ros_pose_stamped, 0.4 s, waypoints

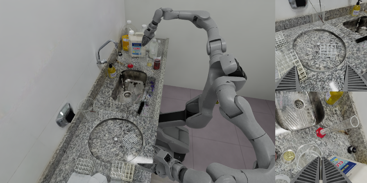R 564 -541 380, 39 4 -92, 87 -33 36, 3. L 360 467 319, 67 -38 -64, -50 -87 0, 118. Camera 360 724 1153, 13 -64 -75, -98 -20 0
right_pose: {position: {x: 0.5645, y: -0.5410, z: 0.3801}, orientation: {x: 0.796, y: 0.571, z: 0.175, w: 0.102}}
right_gripper: {position: 0.0032}
left_pose: {position: {x: 0.3603, y: 0.4666, z: 0.3187}, orientation: {x: 0.874, y: -0.235, z: 0.411, w: 0.109}}
left_gripper: {position: 0.1180}

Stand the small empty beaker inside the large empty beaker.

right_pose: {position: {x: 0.5668, y: -0.5477, z: 0.3774}, orientation: {x: 0.794, y: 0.573, z: 0.175, w: 0.098}}
right_gripper: {position: 0.0007}
left_pose: {position: {x: 0.3605, y: 0.4667, z: 0.3187}, orientation: {x: 0.873, y: -0.238, z: 0.411, w: 0.112}}
left_gripper: {position: 0.1200}
